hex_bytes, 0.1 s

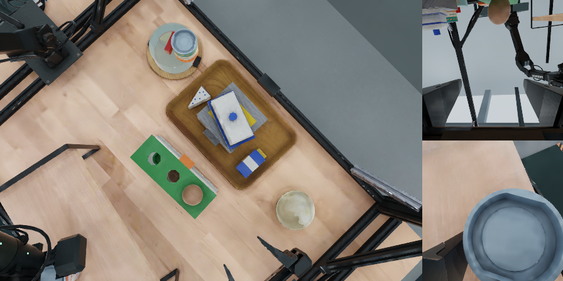R -305 547 -227, 16 82 -55, -96 0 -28, 61. L 63 538 -187, -61 3 80, -79 -11 -60, 80. Camera 732, 0 100 7, 100 0 0

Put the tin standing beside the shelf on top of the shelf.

7F98048038008008006FF800800800800800800000
